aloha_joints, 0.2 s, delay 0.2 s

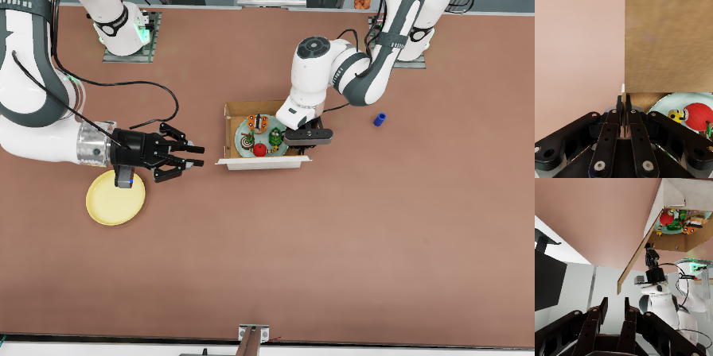R joints 60 30 -53 -108 99 95 51, 585 -130 313, -2 94 -33, -100 -5 -8, 30. L joints -54 23 12 -123 17 156 -62, 469 125 82, 28 2 -96, 5 -100 0, 6. Camera 838 29 927, -32 -1 -95, -2 100 0
[-0.946, 0.410, 0.216, -2.152, 0.293, 2.722, -1.086, 0.07, 1.053, 0.522, -0.928, -1.885, 1.735, 1.661, 0.889, 0.34]

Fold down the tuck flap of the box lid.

[-0.946, 0.410, 0.216, -2.152, 0.293, 2.722, -1.086, 0.00, 1.077, 0.552, -0.886, -1.858, 1.773, 1.723, 0.890, 0.33]
